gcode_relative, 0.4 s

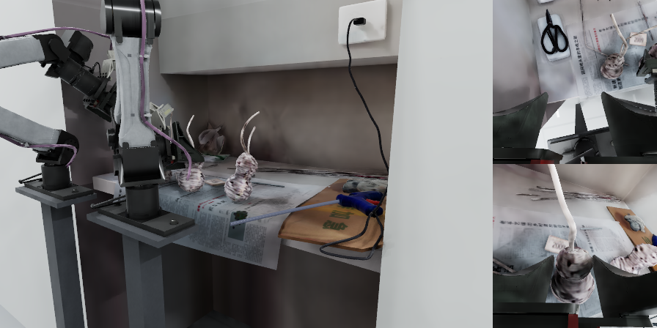R 238 -78 81, 95 -29 -10, -23 -89 39, 61. L 176 167 188, 79 -17 -59, -21 -98 0, 86. Camera -408 -727 258, 79 58 -20, 59 -81 0

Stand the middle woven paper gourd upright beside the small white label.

T1 G91 G1 X0.1 Y0.6 Z0.6 A0.0 B0.0 C0.0 S84.7
T2 G91 G1 X0.0 Y0.0 Z0.0 A0.0 B0.0 C0.0 S87.0
